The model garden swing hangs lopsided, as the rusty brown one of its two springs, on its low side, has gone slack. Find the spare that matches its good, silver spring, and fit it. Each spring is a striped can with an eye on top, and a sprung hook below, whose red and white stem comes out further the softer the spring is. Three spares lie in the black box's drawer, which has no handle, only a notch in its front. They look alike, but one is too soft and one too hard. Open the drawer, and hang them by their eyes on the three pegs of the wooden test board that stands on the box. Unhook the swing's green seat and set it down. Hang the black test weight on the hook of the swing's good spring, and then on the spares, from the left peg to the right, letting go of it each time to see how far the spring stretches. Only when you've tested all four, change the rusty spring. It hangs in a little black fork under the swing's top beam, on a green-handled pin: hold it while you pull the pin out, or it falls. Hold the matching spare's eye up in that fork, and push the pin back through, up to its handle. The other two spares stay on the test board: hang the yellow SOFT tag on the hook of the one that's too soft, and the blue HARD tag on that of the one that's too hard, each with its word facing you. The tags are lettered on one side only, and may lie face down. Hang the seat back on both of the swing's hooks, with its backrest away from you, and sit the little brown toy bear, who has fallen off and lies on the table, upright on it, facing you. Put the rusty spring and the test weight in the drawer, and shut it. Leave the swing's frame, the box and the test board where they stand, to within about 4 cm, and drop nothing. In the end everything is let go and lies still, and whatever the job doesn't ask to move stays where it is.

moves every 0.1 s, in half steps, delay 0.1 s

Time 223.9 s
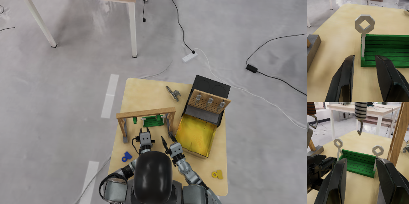C566 R520739312453506588588500547034e571728234 L493756326491529595599497510025e460740257

R523486504 L502490489502510498500
R523486504 L508488488501510496500
R527486503500502500500 L508488488501512496500
R531486502500504500500 L508492486501512496500
R531482502 L505492485502514498500
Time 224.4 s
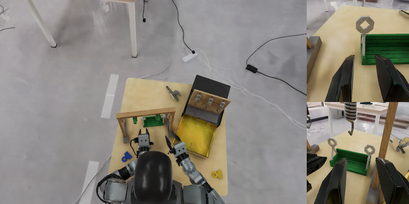C566 R525737313455508589589499546034e574725233 L493754324497528596600497504025e457739255

R533480502500504502500 L507490484501514496500
R533480504 L505488485501514496500
R523484504 L506492491499508496500
R523486502500504500500 L506494491499508496500
R528486499 L506494487499510496500
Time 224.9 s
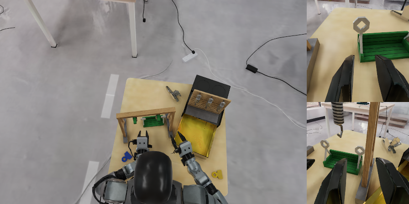C566 R531734313456509590590500544034e577722231 L493753321505527596600497496025e452737253

R534486498500504500500 L505492483499512496500
R534486498500504500500 L505490485499512496500
R535482500500504500500 L507490484499514496500
R535482500500504500500 L505492485499514496500
R535482500 L505492483499512496500
